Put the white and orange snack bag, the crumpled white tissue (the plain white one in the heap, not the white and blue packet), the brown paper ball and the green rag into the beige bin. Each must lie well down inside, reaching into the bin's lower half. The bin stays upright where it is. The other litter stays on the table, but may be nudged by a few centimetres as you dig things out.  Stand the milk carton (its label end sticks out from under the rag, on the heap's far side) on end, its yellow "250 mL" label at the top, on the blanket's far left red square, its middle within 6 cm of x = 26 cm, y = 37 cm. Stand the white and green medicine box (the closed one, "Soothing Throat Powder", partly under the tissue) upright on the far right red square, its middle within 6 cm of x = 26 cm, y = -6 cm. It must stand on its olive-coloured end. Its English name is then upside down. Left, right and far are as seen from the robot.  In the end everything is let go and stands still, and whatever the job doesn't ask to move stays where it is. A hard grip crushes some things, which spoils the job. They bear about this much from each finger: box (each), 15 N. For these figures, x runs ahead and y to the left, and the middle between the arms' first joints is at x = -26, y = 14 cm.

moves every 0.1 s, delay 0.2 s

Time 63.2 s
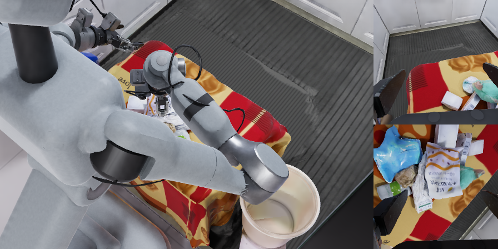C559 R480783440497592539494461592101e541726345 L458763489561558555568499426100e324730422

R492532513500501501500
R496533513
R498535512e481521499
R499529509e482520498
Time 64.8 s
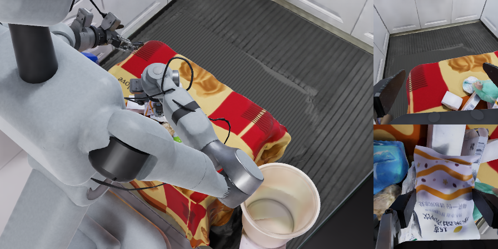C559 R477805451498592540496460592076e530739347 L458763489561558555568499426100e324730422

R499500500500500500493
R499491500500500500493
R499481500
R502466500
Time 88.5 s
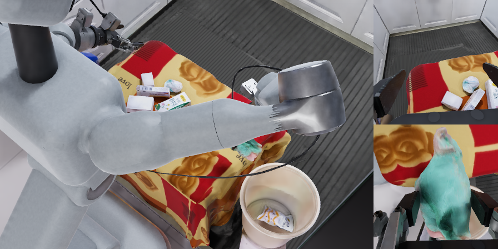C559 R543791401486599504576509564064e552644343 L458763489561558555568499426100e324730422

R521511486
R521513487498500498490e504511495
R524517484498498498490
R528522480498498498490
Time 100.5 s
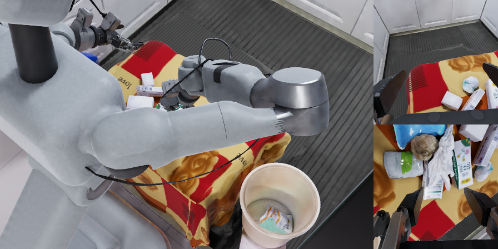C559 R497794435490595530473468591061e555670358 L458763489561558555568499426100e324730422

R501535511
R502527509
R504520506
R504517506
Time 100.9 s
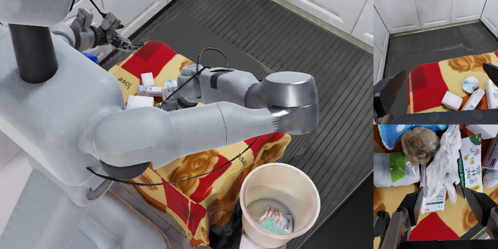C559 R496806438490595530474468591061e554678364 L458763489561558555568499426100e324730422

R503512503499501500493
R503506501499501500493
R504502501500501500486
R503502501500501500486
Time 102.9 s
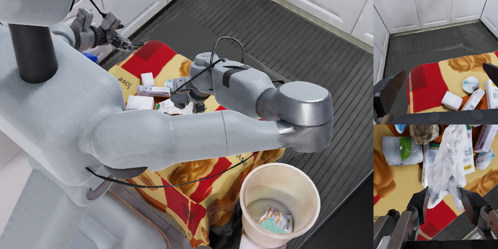C559 R505789435491595530476468592047e557670350 L458763489561558555568499426100e324730422

R497500499
hold
hold
hold
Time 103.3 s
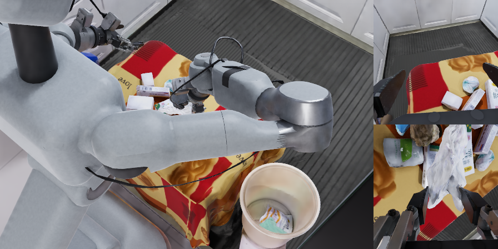C559 R504788435491595530475468592046e557669349 L458763489561558555568499426100e324730422

hold
R512497496497500500490
R524495492495501501490
R539493494494503500490
R543493494494504500490
R543492495494504500490e501499484
R529495497496503500490e501502489
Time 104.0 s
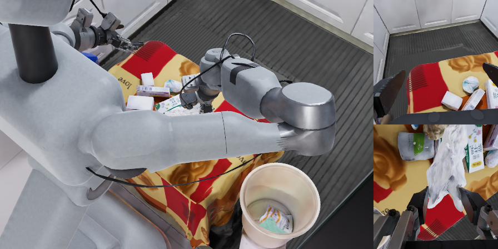C559 R513786430488597521475476594046e557667346 L458763489561558555568499426100e324730422

R528495499497503501490
R532494493495503501490
R544492493494504500490
R529495497496503500490
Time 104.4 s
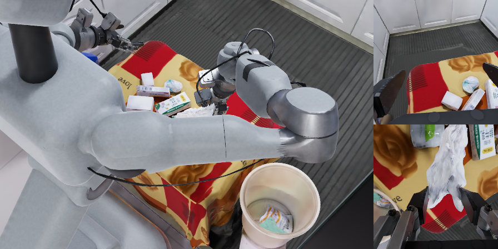C559 R524784427488598514477483596046e557667343 L458763489561558555568499426100e324730422

R529497496497503500490
R533497491495503501490e501505495
R543496490494504500490e501506495
R528498496497503500490
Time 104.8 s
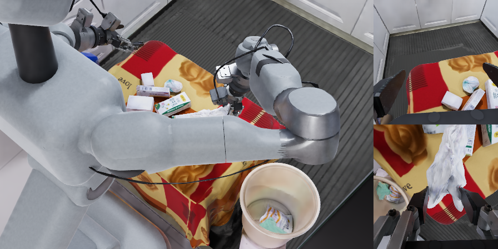C559 R535782423487599507479490597046e557666341 L458763489561558555568499426100e324730422

R526502493497503500490
R530504487495503501490
R539505484494504500490
R526503491496503500490
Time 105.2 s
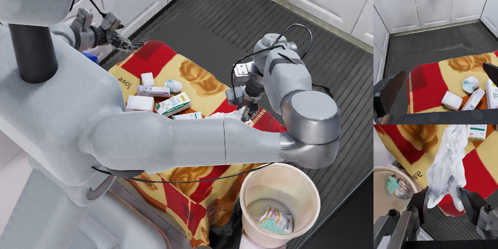C559 R546782420486599501481496598046e557667340 L458763489561558555568499426100e324730422

R523507489496503500490
R526512484496503500490
R533515479495504500490e501511497
R522509486497503500490
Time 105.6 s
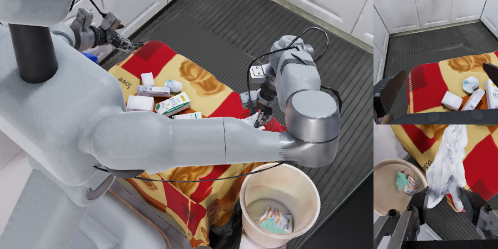C559 R555784415486599495483502598046e557668341 L458763489561558555568499426100e324730422

R520512487498503500490
R522516483498503500490
R527522477496504499490
R518514484497503499490
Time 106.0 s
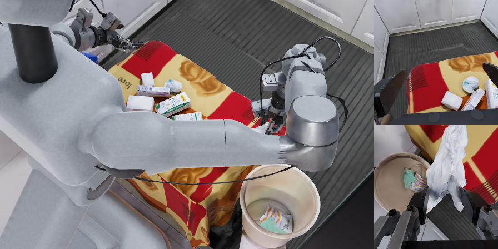C559 R563789408485599491485506599046e558671340 L458763489561558555568499426100e324730422

R516515485498503500490
R518520483499503500490
R522526476497503499490
R515516483498503499490
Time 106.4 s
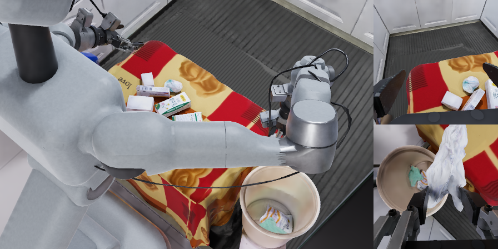C559 R569796402485598489487509599046e558674340 L458763489561558555568499426100e324730422

R515516485499503499490
R518520482499503499490
R521526474497503500490
R514517483498503500490
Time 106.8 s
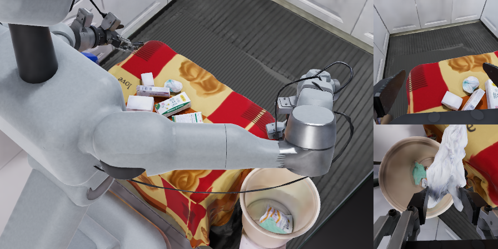C559 R574804395485598487490512599046e558677340 L458763489561558555568499426100e324730422

R514518486499503499490
R515523485499502498490
R518529477498503498490e498521498
R512519485e498516497
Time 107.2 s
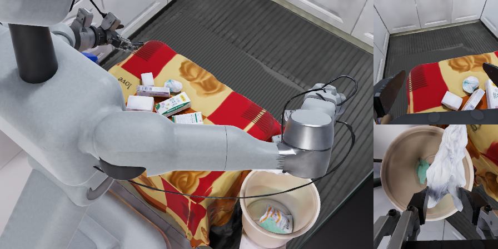C559 R579812389486598485492514599046e557681340 L458763489561558555568499426100e324730422

R510520489500503499490
R513526488501503498490
R514533482500503498490
R510521486
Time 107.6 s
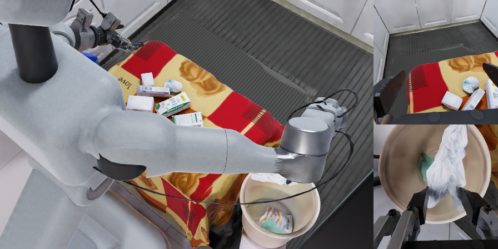C559 R583821384487598486494514599046e557687341 L458763489561558555568499426100e324730422

R508522489500502498490
R509529492502502497490
R508536486502503497490
R507522489500502498490e496516498
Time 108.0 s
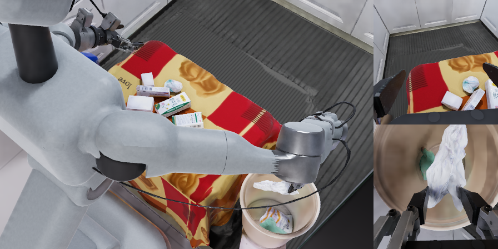C559 R585832381489599487496512599046e556693342 L458763489561558555568499426100e324730422

R506522491501502497490e495517498
R505529498504503496490
R503537491503503497490
R504523492
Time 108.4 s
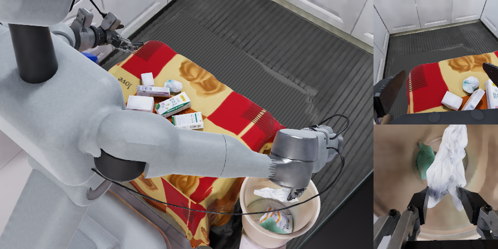C559 R586843378492599491499509600046e554700343 L458763489561558555568499426100e324730422

R506523492501502497490
R507529495503502496490
R502538492503502496490
R504523492501502497490
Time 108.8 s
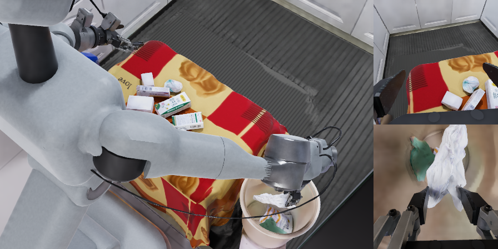C559 R586854377495600495501505600046e551707344 L458763489561558555568499426100e324730422

R505521492501502497490
R508523496502502497490
R503526493502501497490
R505521494502502497490e487522501
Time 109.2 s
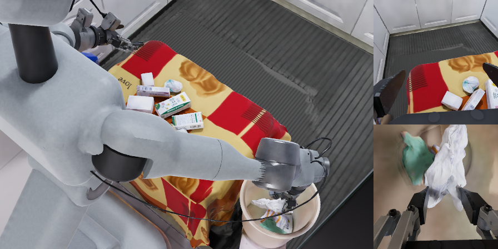C559 R586865376498600498502502600046e547715346 L458763489561558555568499426100e324730422

R507514494501502498490
R505511497
R506510497
R506509496
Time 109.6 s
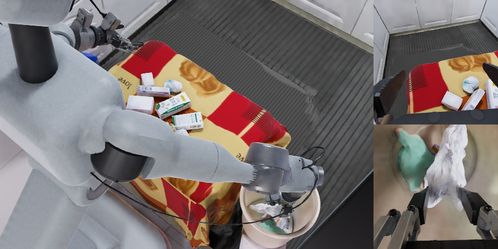C559 R586871375499600500503500600045e543723348 L458763489561558555568499426100e324730422

R506507496
R506506497
R505506497
R505506497
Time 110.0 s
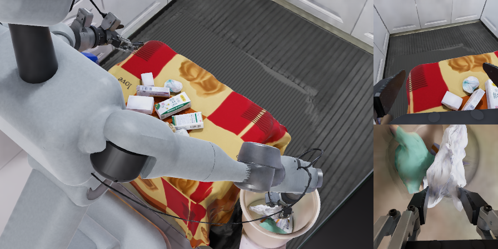C559 R586875375499600500503500600045e539728351 L458763489561558555568499426100e324730422

R506505497
R506503497500501498531e496504501
R506500497500501498531e502499497
R504499497500501499524
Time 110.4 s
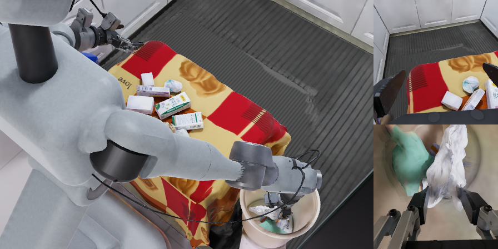C559 R587877375500600500503500600051e536731353 L458763489561558555568499426100e324730422

R502499500501501500508
hold
R502500499
R502500498
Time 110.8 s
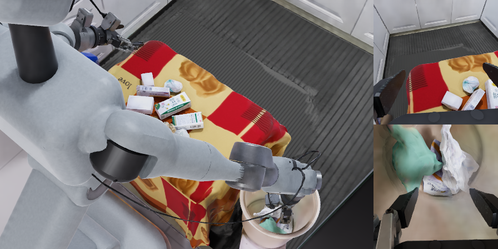C559 R587877375501600500504500600076e536731353 L458763489561558555568499426100e324730422

R502499498
hold
hold
R499501503
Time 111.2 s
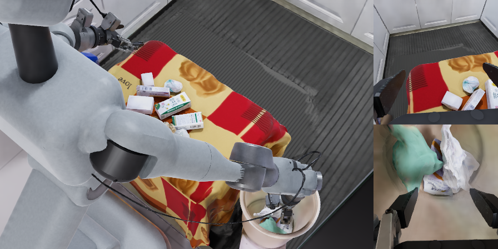C559 R588877373501600500504500600076e536731353 L458763489561558555568499426100e324730422

R499501502
hold
R502499497
hold
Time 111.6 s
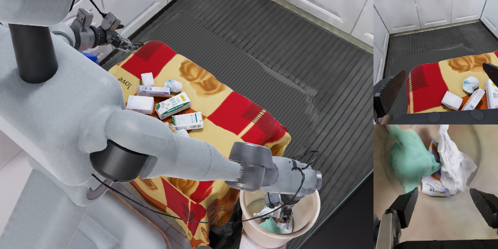C559 R587877375501600501504499600076e536731353 L458763489561558555568499426100e324730422

hold
R498500502
hold
hold
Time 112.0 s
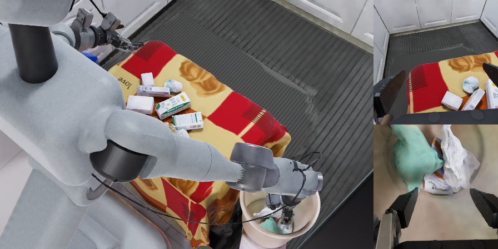C559 R588877374501600500504500600076e536731353 L458763489561558555568499426100e324730422

hold
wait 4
R497487502498498501500
R493474505497496503500
R487457514497494506500
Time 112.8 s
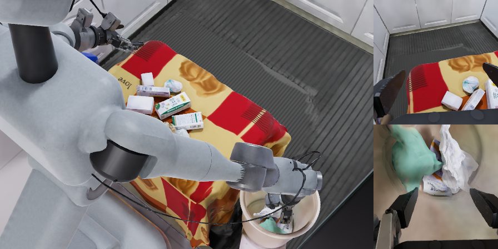C559 R587875373501600498503501600076e539727351 L458763489561558555568499426100e324730422

R480450517495492508500
R479445520495491508500
R479445520496491508500
R478446519497491507500
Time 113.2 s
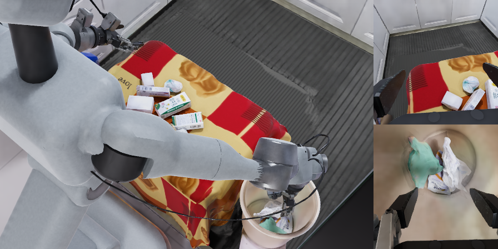C559 R582856377492599490494509599076e549711346 L458763489561558555568499426100e324730422

R477447519497492506500e510473488
R473449520497492506500e508477488
R471450524498491506500
R468452525500491504500
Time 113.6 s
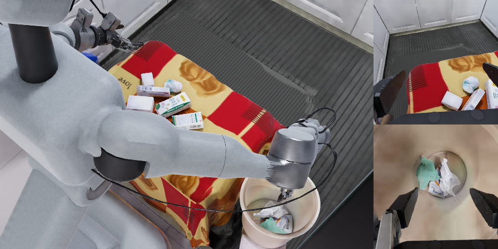C559 R574835382485597482482515597076e554698342 L458763489561558555568499426100e324730422

R467454525501491503500
R463458524501491502500
R461460526501491502500
R458462526502492502500
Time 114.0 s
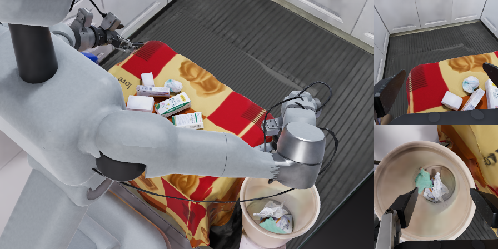C559 R562817391484596479470516594076e556690340 L458763489561558555568499426100e324730422

R459465527502492500500e501490502
R462473523502493500500
R465480521502495501500
R468483518501496501500
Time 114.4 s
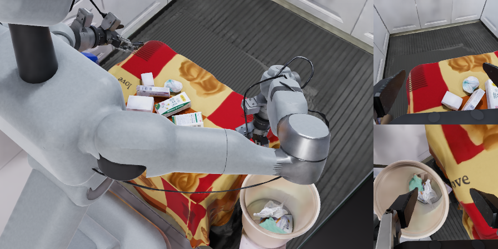C559 R546803401485597479460514591076e557686341 L458763489561558555568499426100e324730422

R479489513
R478491513e500489517
R474491514500498500500e499488521
R468489519500496500500
